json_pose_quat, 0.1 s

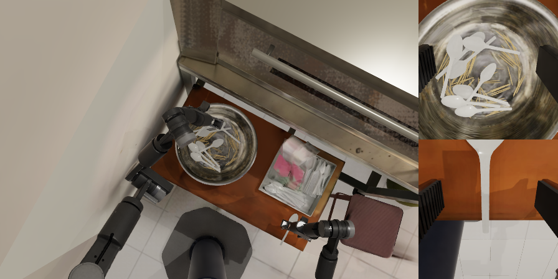R 385 -195 36, -21 -1 -98, 1 -100 1, 67. L 626 310 249, 26 -25 -93, 0 -97 26, 73. Camera 453 240 1517, 8 3 -100, 46 -89 1
{"right": {"position": [0.385, -0.195, 0.036], "rotation": [0.003, 0.994, 0.002, -0.107], "gripper": 0.067}, "left": {"position": [0.626, 0.310, 0.249], "rotation": [0.128, 0.983, 0.015, 0.128], "gripper": 0.073}}

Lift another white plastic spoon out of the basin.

{"right": {"position": [0.388, -0.194, 0.046], "gripper": 0.075}, "left": {"position": [0.625, 0.310, 0.249], "gripper": 0.075}}
